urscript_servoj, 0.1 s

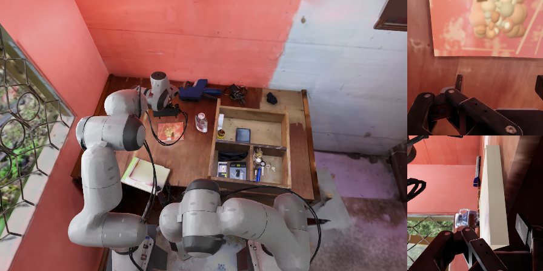R joints 85 50 3 -129 -121 89 88, 239 214 10, 88 48 0, 0 -1 -100, 55. L joints -2 40 -8 -99 7 137 -17, 660 198 32, -1 0 -100, -9 100 0, 88. Camera -134 -18 1224, 49 1 -87, 1 -100 0
servoj([1.4871, 0.8734, 0.0571, -2.2458, -2.1106, 1.5460, 1.5425]) # right
rq_move(94) # right
servoj([-0.0286, 0.6922, -0.1440, -1.7232, 0.1287, 2.3969, -0.3051]) # left
rq_move(0) # left

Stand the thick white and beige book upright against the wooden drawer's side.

servoj([1.4874, 0.8767, 0.0531, -2.2383, -2.1124, 1.5508, 1.5412]) # right
rq_move(210) # right
